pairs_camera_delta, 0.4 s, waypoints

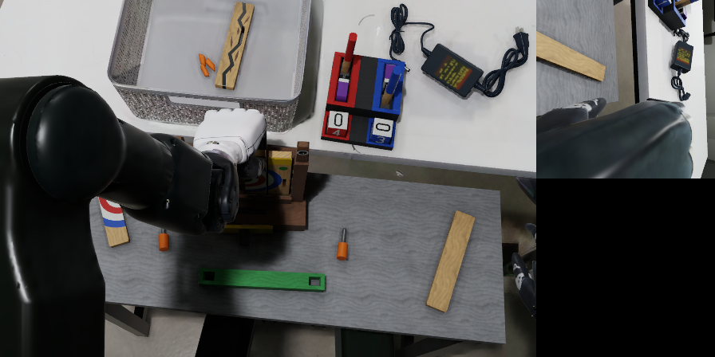R 369 94 856, -32 -52 79, 12 -85 -51, 44, tips -29 80 169, -31 143 178, -32 98 117, -51 101 113, -69 103 108. L -7 -32 825, 26 32 91, 4 -95 32, 11, tips -12 103 166, -14 136 176, 0 104 118, 20 108 119, 38 109 119. Camera 875, 0 -36 -93

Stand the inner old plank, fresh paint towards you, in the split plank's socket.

R: position x=+0 y=+0 z=+0 grip=+7 thumb thumb_x=+0 thumb_y=+0 thumb_z=+0 index index_x=+0 index_y=+0 index_z=+0 | L: position x=+0 y=+1 z=-1 rotation rx=+0.1 ry=+0.2 rz=+0.3 grip=+21 thumb thumb_x=+0 thumb_y=-4 thumb_z=+2 index index_x=+0 index_y=+6 index_z=+2 ring ring_x=+0 ring_y=+0 ring_z=+0
